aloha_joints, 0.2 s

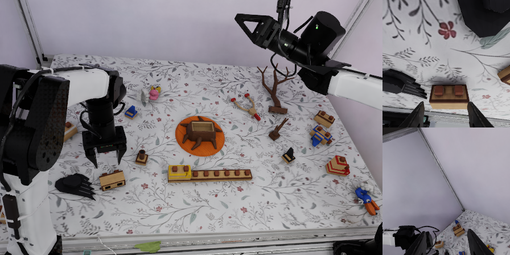R joints 33 116 96 28 -29 34, 479 -26 380, 51 85 14, 78 -38 -50, 53. L joints -17 111 76 -71 7 -30, 269 298 55, -27 -5 -96, 24 -97 -2, 53. Camera -122 206 699, 62 -18 -77, -10 -98 15
[-0.289, 1.943, 1.330, -1.232, 0.120, -0.524, 0.56, 0.570, 2.020, 1.668, 0.497, -0.504, 0.601, 0.55]

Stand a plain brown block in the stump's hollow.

[-0.277, 1.923, 1.311, -1.204, 0.141, -0.563, 0.57, 0.570, 2.020, 1.668, 0.497, -0.504, 0.601, 0.56]
